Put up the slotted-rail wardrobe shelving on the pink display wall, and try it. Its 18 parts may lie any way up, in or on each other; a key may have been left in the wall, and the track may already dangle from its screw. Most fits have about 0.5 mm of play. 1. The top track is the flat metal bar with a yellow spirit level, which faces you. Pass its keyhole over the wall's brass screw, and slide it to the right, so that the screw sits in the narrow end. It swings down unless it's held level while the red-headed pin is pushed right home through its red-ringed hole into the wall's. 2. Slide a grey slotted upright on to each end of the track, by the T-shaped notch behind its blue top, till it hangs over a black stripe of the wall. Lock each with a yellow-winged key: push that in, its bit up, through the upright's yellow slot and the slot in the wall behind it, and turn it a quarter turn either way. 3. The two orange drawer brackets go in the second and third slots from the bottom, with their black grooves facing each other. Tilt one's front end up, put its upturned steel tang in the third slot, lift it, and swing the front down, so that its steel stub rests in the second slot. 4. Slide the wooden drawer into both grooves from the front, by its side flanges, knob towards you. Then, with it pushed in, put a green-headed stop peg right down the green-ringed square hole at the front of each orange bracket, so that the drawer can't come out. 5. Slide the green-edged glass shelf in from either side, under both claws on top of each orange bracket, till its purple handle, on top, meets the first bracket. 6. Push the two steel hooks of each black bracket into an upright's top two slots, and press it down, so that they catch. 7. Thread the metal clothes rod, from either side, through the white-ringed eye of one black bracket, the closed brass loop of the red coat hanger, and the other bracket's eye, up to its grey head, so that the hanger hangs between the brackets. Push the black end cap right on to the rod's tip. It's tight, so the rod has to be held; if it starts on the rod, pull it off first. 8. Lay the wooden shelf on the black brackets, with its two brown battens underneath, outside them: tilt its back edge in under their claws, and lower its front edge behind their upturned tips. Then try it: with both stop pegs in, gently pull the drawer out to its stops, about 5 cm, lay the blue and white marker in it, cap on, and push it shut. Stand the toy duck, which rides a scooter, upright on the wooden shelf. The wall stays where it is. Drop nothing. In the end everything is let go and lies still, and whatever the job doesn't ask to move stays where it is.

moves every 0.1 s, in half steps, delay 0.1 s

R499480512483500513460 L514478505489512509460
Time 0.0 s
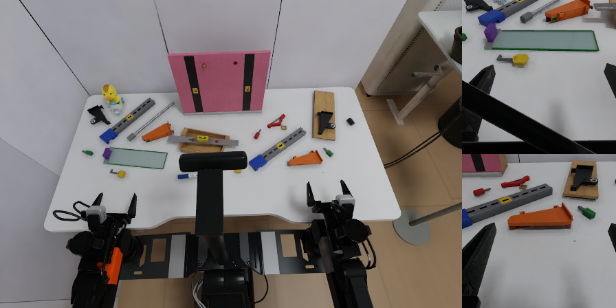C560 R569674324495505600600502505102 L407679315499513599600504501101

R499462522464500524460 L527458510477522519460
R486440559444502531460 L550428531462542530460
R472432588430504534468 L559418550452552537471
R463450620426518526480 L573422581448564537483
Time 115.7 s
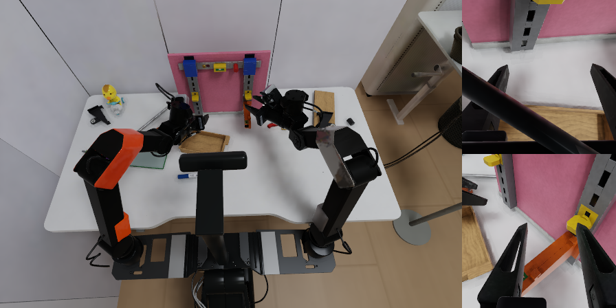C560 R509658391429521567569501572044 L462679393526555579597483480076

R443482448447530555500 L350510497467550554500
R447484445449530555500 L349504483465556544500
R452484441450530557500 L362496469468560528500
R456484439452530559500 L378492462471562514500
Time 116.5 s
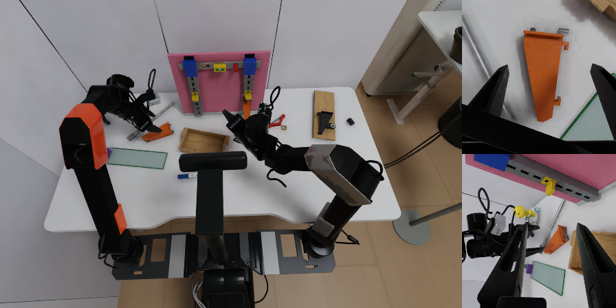C560 R490652372447519583541591505044 L427683386544586525546503411076

R398570434469518548500 L503540514490512495500
R416562437478514539500 L500522506494502498500
R443532452486512533500 L498506504
R458522461491506523500
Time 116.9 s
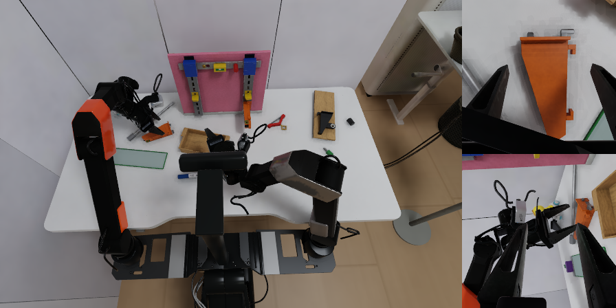C560 R472665359453519587505598481044 L427690388548587516538496408076

R479512481495502510500
R490502493
hold
hold
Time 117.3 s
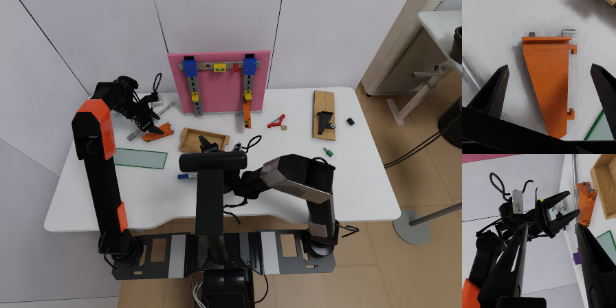C560 R470666356453518586500598479044 L427690388548586516538496408076

hold
hold
hold
hold
hold
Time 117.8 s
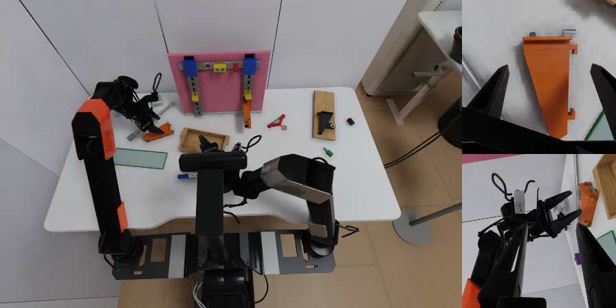C560 R470665356453518587500598480044 L427690388548586516538496408076

hold
L514518503500500502500
L526536506500502504500
L532546504
L530546502
L518530499498500502494
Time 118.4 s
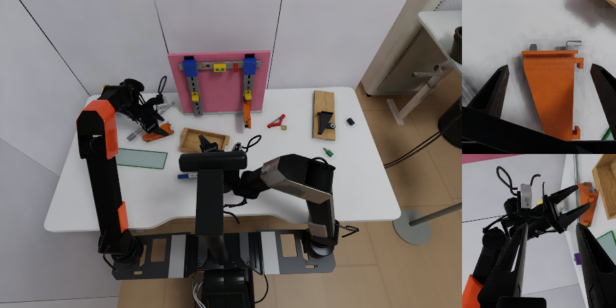C560 R470666356453518587500598479044 L431695389547587517538497407076

L508514498500500502494
L504504500500500500489
L502500500500500500492
L502500500500500502474
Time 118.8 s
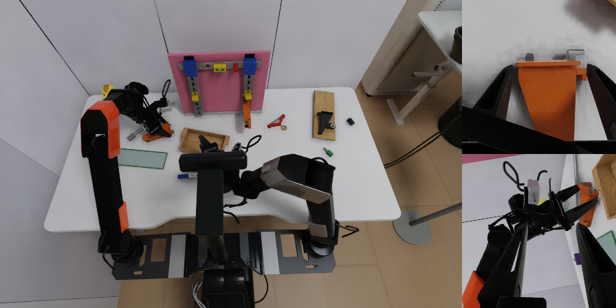C560 R470666356453518587500598479044 L432698389547587516538497407065

L500500500500500502478
L502500500500500500487
L500500500500500500487
L500500500500500500487
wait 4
L500472500
R500500502 L502442500
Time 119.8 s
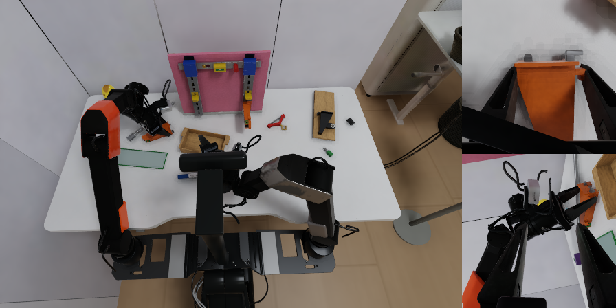C560 R470666356453518587500598479044 L432698389547587515537496407055

L495426510502484494490
L491426515503468488490
L481436513498446474490
L473438514496428464490
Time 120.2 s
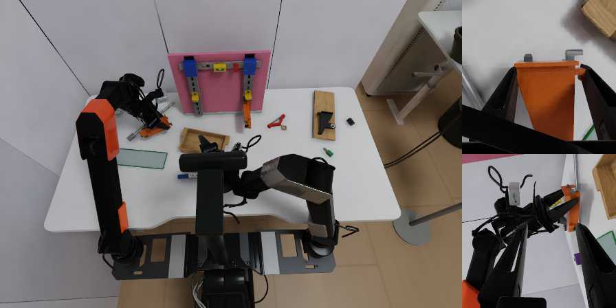C560 R470666356453518587500598479044 L432687391549585521552491415055

L464440504495424458490
L464438492497426456490
L475444488495430452490
L485450487495434446490
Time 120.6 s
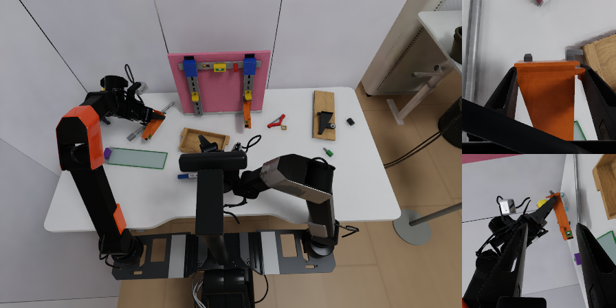C560 R470666356453518587500598479044 L427677392556569546582459460055

L516478503493444443490
L539502518491452445490
L569518520490464441490
L585528513488470439490
